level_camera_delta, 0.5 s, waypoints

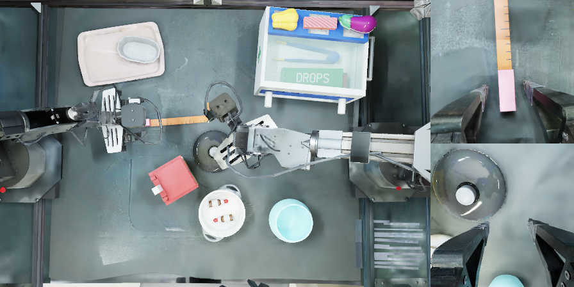R 83 787 40, -5 100 3, 82 2 58, 44. L -174 847 101, 53 84 5, 9 0 -100, 41. Camera 861, 3 100 6, 100 -3 0

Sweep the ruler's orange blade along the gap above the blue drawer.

R658464543513549518501 L498501499499500500499
